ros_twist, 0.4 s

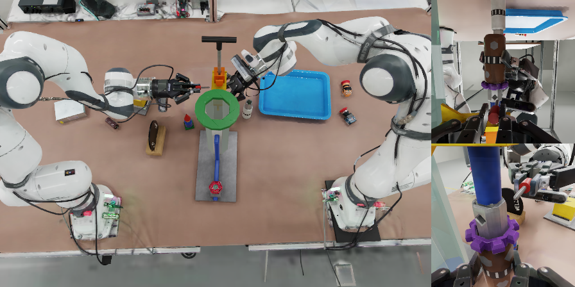R 387 -5 162, -40 79 -47, 89 45 0, 41. L 393 83 234, -2 -100 0, 100 -2 1, 14. Camera -194 11 1120, 37 1 -93, -3 -100 -2

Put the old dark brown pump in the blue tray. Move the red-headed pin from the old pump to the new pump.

right_twist: {linear: {x: 0.000, y: 0.000, z: 0.000}, angular: {x: 0.00, y: 0.00, z: 0.00}}
right_gripper: {position: 0.001}
left_twist: {linear: {x: 0.002, y: 0.045, z: 0.001}, angular: {x: 0.00, y: -0.01, z: 0.00}}
left_gripper: {position: 0.000}
